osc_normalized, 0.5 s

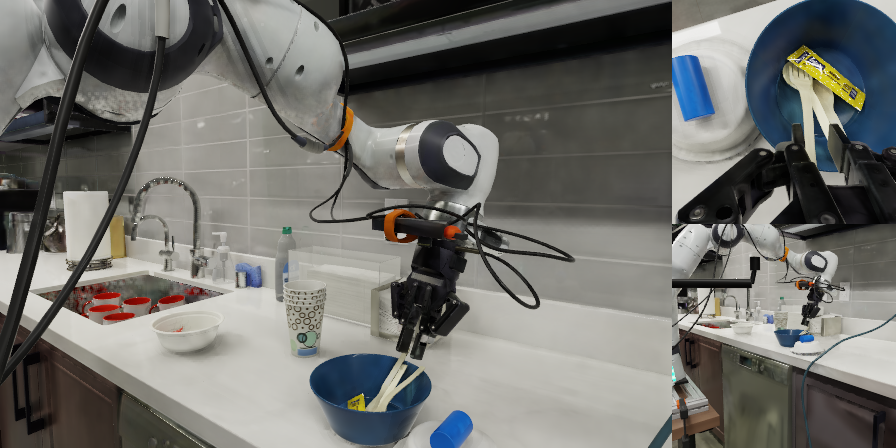R 591 -134 110, -38 8 -92, 20 98 1, 26. Camera 107 -428 344, 73 67 -9, 68 -74 0

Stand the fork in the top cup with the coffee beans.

[0.005, 0.004, -0.131, 0.008, -0.001, 0.001, 0.46]
